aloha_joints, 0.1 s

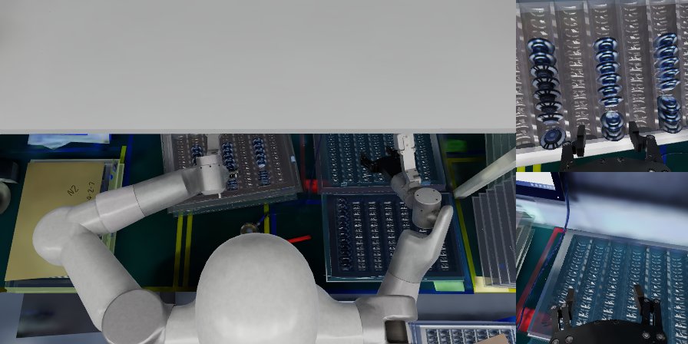R joints -5 14 25 -117 -14 54 53, 459 -335 170, 79 21 -58, 26 -97 0, 71. L joints -67 41 83 -110 -141 13 80, 417 108 129, 33 -3 -94, 11 -99 7, 54. Camera 36 4 1222, 33 0 -94, -1 -100 -1
[-1.174, 0.712, 1.442, -1.927, -2.470, 0.220, 1.389, 0.76, -0.091, 0.237, 0.438, -2.046, -0.247, 0.944, 0.923, 1.00]

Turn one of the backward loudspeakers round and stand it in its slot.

[-1.257, 0.664, 1.539, -1.903, -2.511, 0.154, 1.390, 0.75, -0.091, 0.237, 0.438, -2.046, -0.247, 0.944, 0.923, 1.00]
